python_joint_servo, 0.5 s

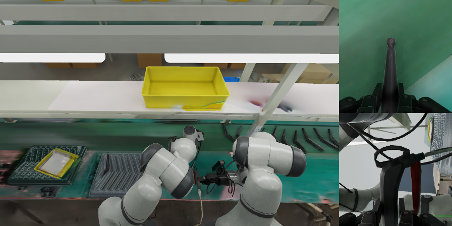R joints 2 23 -27 -153 61 67 -91, 245 -116 208, -11 98 18, -1 18 -98, 27. L joints -57 37 21 -113 -35 162 26, 559 -120 42, 24 -18 -95, -59 -81 0, 26. Camera -68 53 1106, 68 0 -73, 1 -100 0
right.servo_j([0.036, 0.399, -0.470, -2.670, 1.056, 1.173, -1.587])
right.gripper.move(0.027)
left.servo_j([-0.997, 0.638, 0.374, -1.975, -0.615, 2.821, 0.448])
left.gripper.move(0.026)

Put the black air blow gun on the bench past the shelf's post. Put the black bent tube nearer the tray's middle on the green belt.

right.gripper.move(0.000)
left.servo_j([-1.028, 0.845, 0.448, -1.638, -0.554, 2.663, 0.184])
left.gripper.move(0.000)
